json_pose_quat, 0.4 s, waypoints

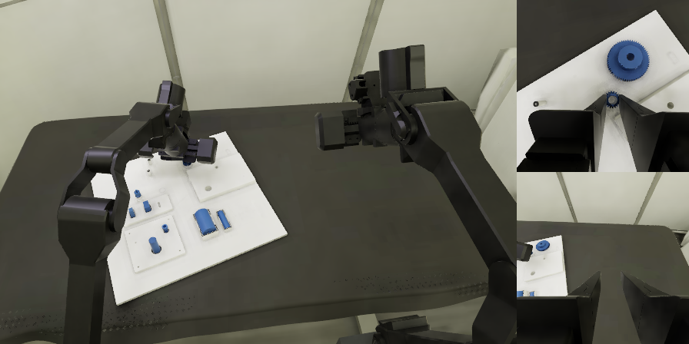R 347 -253 271, 76 -1 -65, -1 -100 0, 24. L 545 91 43, 41 -13 -90, -28 -96 0, 13. Camera -119 0 707, 66 -10 -75, -15 -99 0
{"right": {"position": [0.347, -0.253, 0.271], "rotation": [0.001, 0.908, -0.004, 0.419], "gripper": 0.024}, "left": {"position": [0.545, 0.091, 0.043], "rotation": [0.033, 0.965, -0.139, 0.219], "gripper": 0.013}}

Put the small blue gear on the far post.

{"right": {"position": [0.347, -0.252, 0.271], "rotation": [0.003, 0.908, -0.005, 0.419]}, "left": {"position": [0.567, 0.192, 0.063], "rotation": [0.010, 0.973, -0.051, 0.225], "gripper": 0.008}}
